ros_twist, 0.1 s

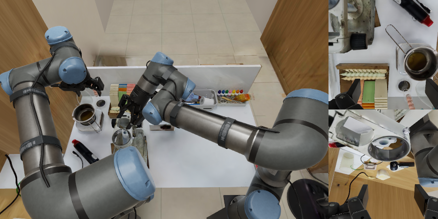R 310 227 320, -47 56 -68, -77 -64 1, 64. L 445 390 337, 0 1 -100, 1 100 1, 88. Camera -93 48 1008, 56 1 -83, -1 -100 -2

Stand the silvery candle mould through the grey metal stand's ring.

right_twist: {linear: {x: 0.020, y: -0.025, z: 0.063}, angular: {x: 0.06, y: -0.03, z: -0.03}}
right_gripper: {position: 0.075}
left_twist: {linear: {x: 0.000, y: 0.000, z: 0.000}, angular: {x: 0.00, y: 0.00, z: 0.00}}
left_gripper: {position: 0.088}
